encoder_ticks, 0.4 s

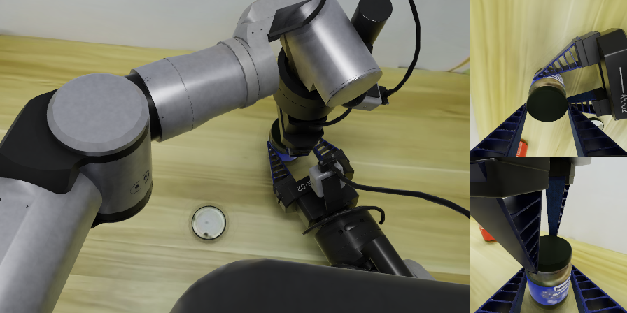R joints -11 -23 44 -77 -34 -19 -103, 424 -24 49, 81 57 -11, 57 -82 0, 57. L joints -86 11 -73 -46 77 79 111, 423 -23 86, 1 0 -100, -97 -23 -1, 57. Camera 123 22 884, 30 4 -95, 12 -99 0
1922,1781,2547,1169,1663,1832,873,57,1068,2172,1212,1523,2925,2951,3309,57

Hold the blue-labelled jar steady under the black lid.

1925,1783,2544,1165,1662,1841,870,42,1065,2173,1214,1522,2928,2954,3309,53
